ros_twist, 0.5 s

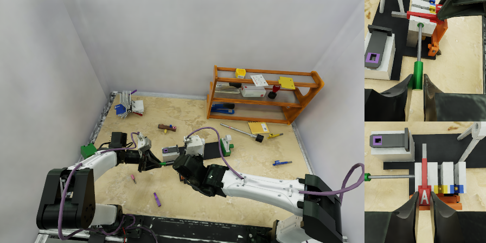R 238 39 128, 78 21 -59, 24 -97 -2, 16. L 240 170 100, 19 -95 -27, -94 -25 22, 14. Camera -83 53 819, 62 4 -79, 8 -100 2

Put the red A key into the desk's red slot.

right_twist: {linear: {x: 0.003, y: 0.001, z: 0.003}, angular: {x: 0.00, y: 0.01, z: 0.00}}
right_gripper: {position: 0.000}
left_twist: {linear: {x: 0.000, y: 0.000, z: 0.000}, angular: {x: 0.00, y: 0.00, z: 0.00}}
left_gripper: {position: 0.000}
